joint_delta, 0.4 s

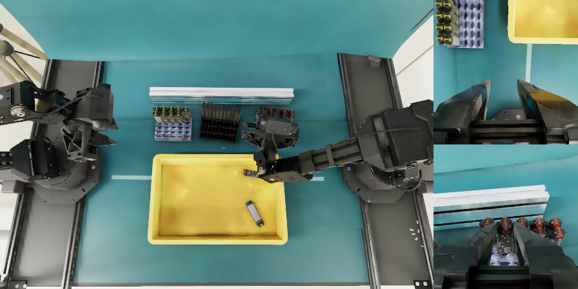R joints 6 25 30 -67 82 146, 156 -147 80, 94 -13 -31, -14 -99 0, 19. L joints 18 -46 45 -7 68 18, 43 260 213, 1 -41 -91, -100 -2 0, 31. Camera -158 24 806, 29 -1 -96, 0 -100 1

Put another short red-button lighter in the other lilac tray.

R500501500500500500513 L409579467533463447501
